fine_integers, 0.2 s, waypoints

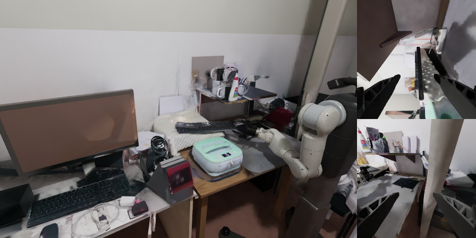R 250 -408 258, 90 35 -26, 36 -93 1, 82. L 504 233 161, 84 54 0, 0 0 -100, 81. Camera -473 1065 744, 85 -34 -40, -37 -93 0
25035,-40832,25805,-22980,-4360,-17567,8240,50421,23270,16060,-14309,7790,-7746,8118

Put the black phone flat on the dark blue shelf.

25035,-40832,25805,-22980,-4359,-17567,8240,49801,22847,16127,-14295,7778,-7744,8238
